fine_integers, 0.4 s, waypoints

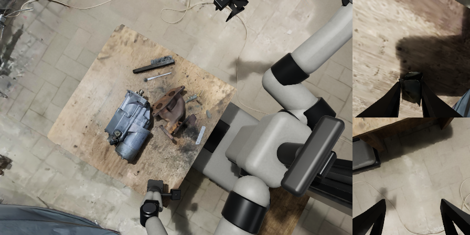R 372 -392 181, 11 41 -91, 96 -27 0, 61. L 195 377 16, 1 -1 -100, -50 87 -1, 23. Camera 258 120 1021, 4 -6 -100, -83 -56 0
37237,-39176,18105,-22554,-17107,-5006,6108,19535,37658,1631,-8053,30330,-117,2314

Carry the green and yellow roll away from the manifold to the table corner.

37245,-39162,18089,-22530,-17113,-5016,6221,19574,37726,1762,-8093,30314,-102,3555
